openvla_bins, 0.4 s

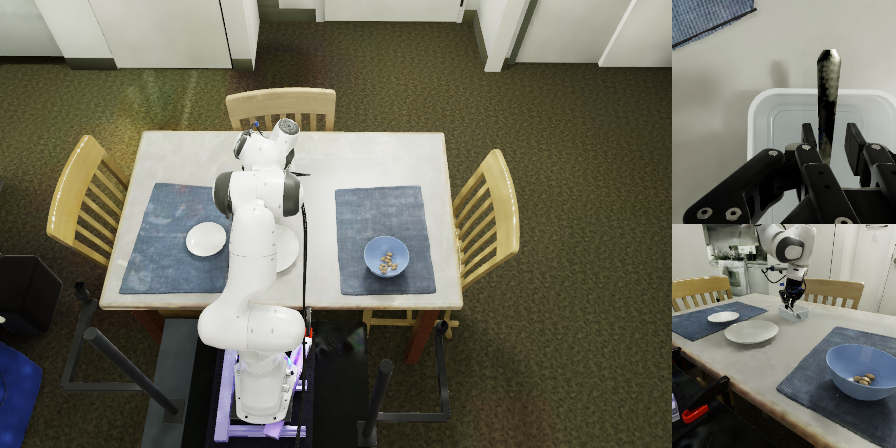R -252 -165 1908, -31 41 86, 37 -78 50, 26. Camera 1563, 1 -54 -84

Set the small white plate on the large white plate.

104 127 66 87 121 142 76
